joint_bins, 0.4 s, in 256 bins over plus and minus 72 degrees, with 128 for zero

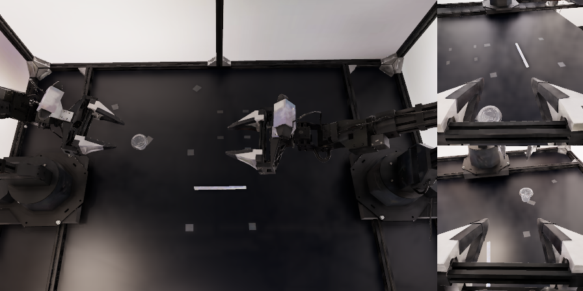R joints -10 -6 51 -5 -28 5, 66 -28 192, 11 95 -29, 99 -12 -3, 60. L joints 90 -9 72 107 -83 -26, 107 263 149, -21 -95 -23, -98 21 0, 60. Camera -246 9 881, 40 -1 -92, -2 -100 0

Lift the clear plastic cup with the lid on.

127 150 108 137 137 119 255 132 162 115 137 141 148 255
